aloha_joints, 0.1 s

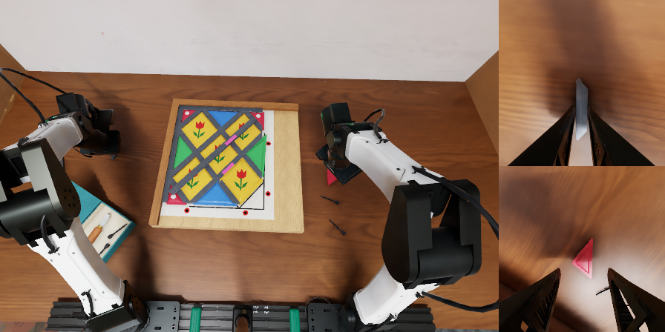R joints 8 108 73 -46 18 60, 380 -258 63, 19 -28 -94, -82 -57 0, 64. L joints 20 125 86 -32 7 16, 458 407 16, 34 3 -94, 7 -100 0, 17. Camera 48 -1 751, 43 -1 -90, 1 -100 2
[0.355, 2.188, 1.502, -0.558, 0.115, 0.286, 0.19, 0.147, 1.879, 1.271, -0.796, 0.307, 1.049, 0.70]

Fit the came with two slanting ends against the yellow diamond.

[0.356, 2.187, 1.502, -0.558, 0.115, 0.286, 0.01, 0.147, 1.879, 1.271, -0.796, 0.307, 1.049, 0.71]
